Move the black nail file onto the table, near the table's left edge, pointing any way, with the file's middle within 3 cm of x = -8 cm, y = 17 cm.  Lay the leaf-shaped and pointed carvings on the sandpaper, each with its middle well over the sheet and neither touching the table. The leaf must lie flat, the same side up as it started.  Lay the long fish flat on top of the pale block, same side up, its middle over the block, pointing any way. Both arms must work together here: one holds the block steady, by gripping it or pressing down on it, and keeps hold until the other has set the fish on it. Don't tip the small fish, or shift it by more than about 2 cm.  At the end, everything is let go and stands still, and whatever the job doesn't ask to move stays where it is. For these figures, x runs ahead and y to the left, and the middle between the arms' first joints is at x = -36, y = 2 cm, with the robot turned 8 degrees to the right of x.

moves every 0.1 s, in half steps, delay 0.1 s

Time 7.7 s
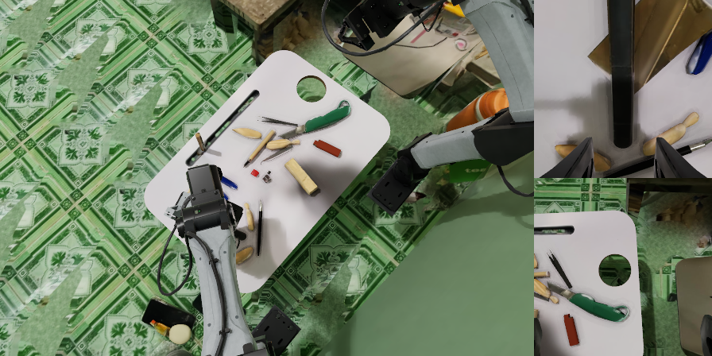C575 R543643368463587533567500575098 L475700278496600508544494590039

L514526500497498494500
L511524500
L511524500
L511526497
L511522497
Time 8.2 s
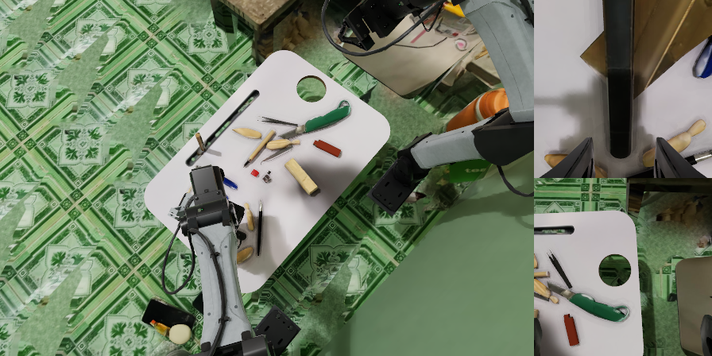C575 R543643368463587533567500575098 L476705279497600507543495590039

L511516497
L510510499
L508508500
L510508499
L510508499
L510508499
L508506500
L508506500
L508506500
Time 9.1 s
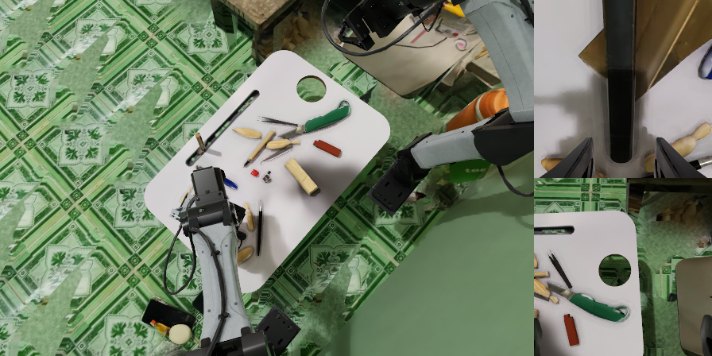C575 R543643368463587533567500575098 L477707279497600507543495590039

L507506499
L507506499
L506506500
L506504500
L506504500
L506504500
L506504500
L506504500
L506504500
L504502499
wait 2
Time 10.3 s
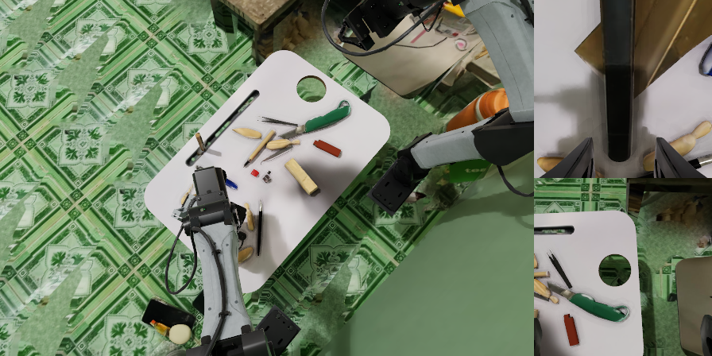C575 R543643368463587533567500575098 L478707279498600507543495590039

hold
L501506499497500500500
L501512499494502500500
L500514497
L499514499494502500500
L499514499
L499514501497504500500
L499514499494504500500
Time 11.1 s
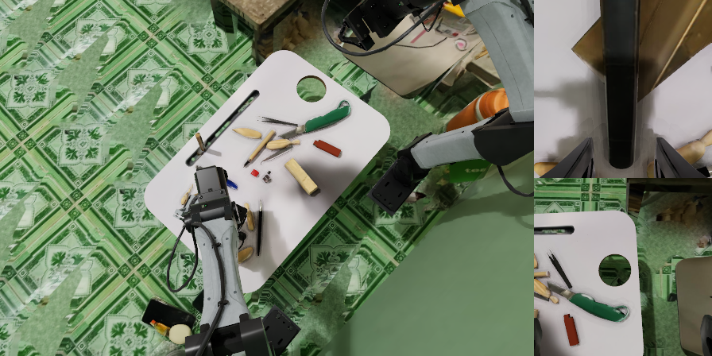C575 R543643368463587533567500575098 L478710278499600503543497590039

L499514499494504500500
L499512499494506500500
L499512501497506500500
L499512504497506500500
L497512503497506500500
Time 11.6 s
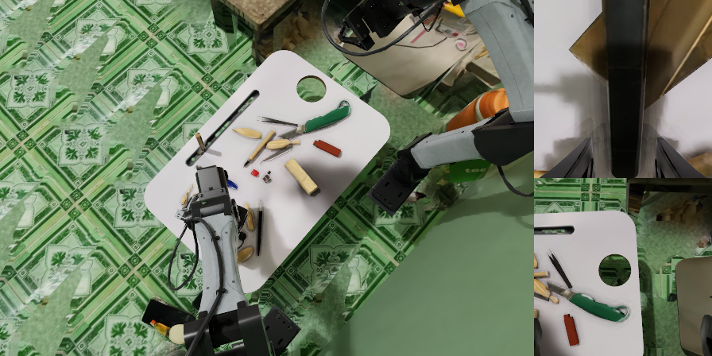C575 R543643368463587533567500575098 L478713277500600499543500590039

L499512501497506500500
L497512503497506500500
L499512501497506500500
L499514499496506499500
L500500500500500500500
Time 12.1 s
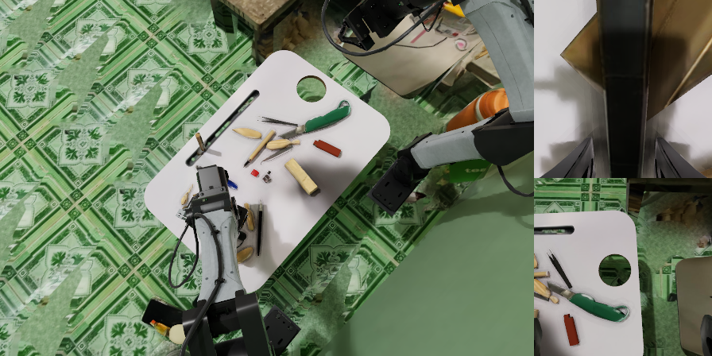C575 R543643368463587533567500575098 L478716277501600497543502590039

hold
L500498500
L500496500
hold
L500496500500500500495
L500496500500500500495
L500496500500500500494
L499496501500500500494
L499496501501500501494
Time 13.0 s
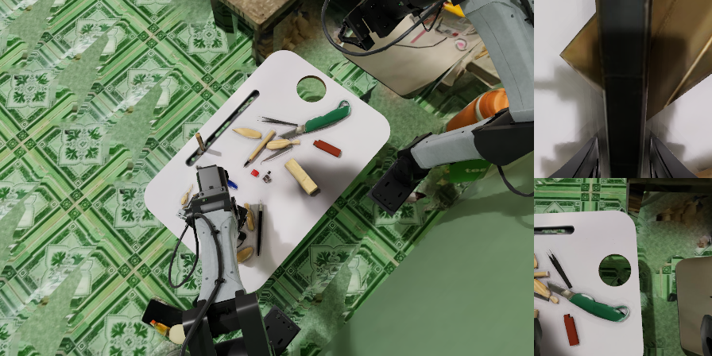C575 R543643368463587533567500575098 L478716277501600497544502590032

L499496501501500501494
L499498501500500500494
L499496501500500500494
L499496501501500501494
L499496501501500501494
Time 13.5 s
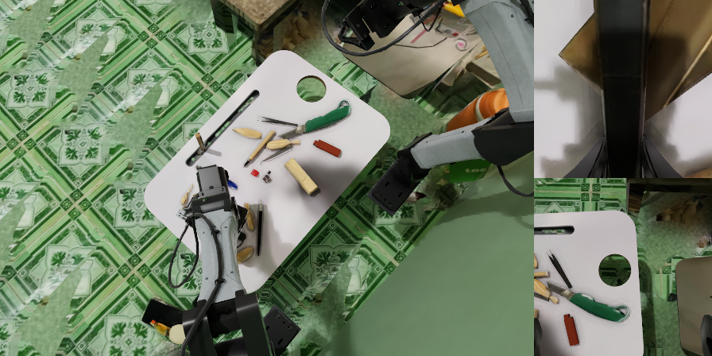C575 R543643368463587533567500575098 L478716277501600497544502590021

L499496501501500501494
L499496501500500500495
L499498501500500500495
L499496501501500501507
L497496503
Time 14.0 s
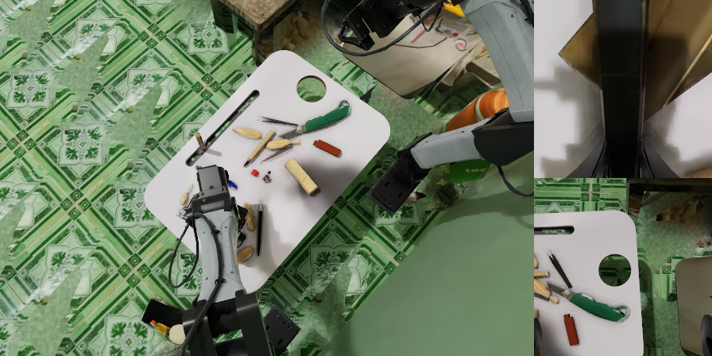C575 R543643368463587533567500575098 L478716277501600497544502590020

L499496501
L499496501
L499496501
L499496501
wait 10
R480520491499496499460 L497478517510500501500
R460542480497490497460 L493458532518500504500
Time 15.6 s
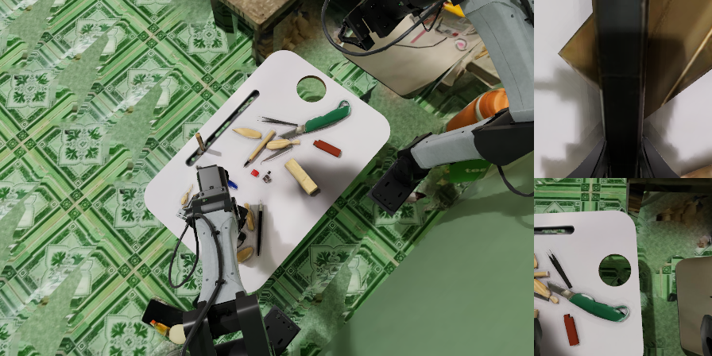C575 R543643368463587533567500575098 L478716277501600498544502590020

R463540480497492497464 L491456534518500504500
R463538477499494496482 L487460518514506503500
R456540479500494497492 L484468496508512503500
R448550473499492496500 L479468482507518504500
R468534481 L482478484506516503500
